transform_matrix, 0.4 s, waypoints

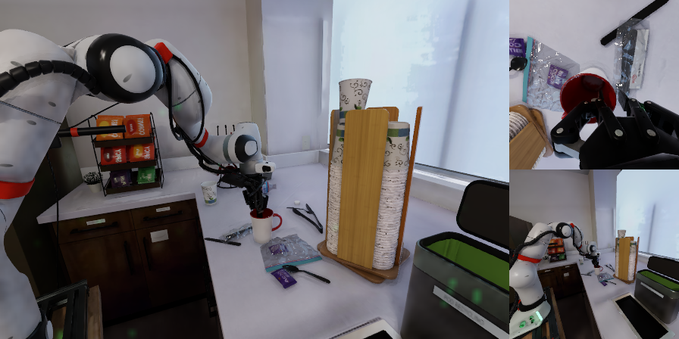R 634 161 84, -1 -9 -100, 0 100 -9, 34. Camera 196 -476 481, 55 79 -27, 81 -58 -5
matrix: -1.000 0.003 -0.005 0.634 0.004 0.996 -0.089 0.161 0.005 -0.089 -0.996 0.084; gripper: 0.034

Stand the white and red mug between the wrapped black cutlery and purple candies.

matrix: -1.000 -0.005 -0.013 0.629 -0.004 0.996 -0.091 0.161 0.013 -0.091 -0.996 0.092; gripper: 0.074
